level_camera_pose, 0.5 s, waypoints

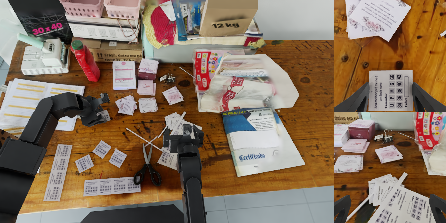R 115 743 298, -8 38 92, 100 -1 9, 99. L -202 791 364, 46 87 17, 38 -2 -92, 54. Camera 821, 8 89 44, 100 -8 0
R529686324492538592600499509099 L449698341546587517538498408054

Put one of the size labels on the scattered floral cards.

R529685325 L464693351547586518536500407044
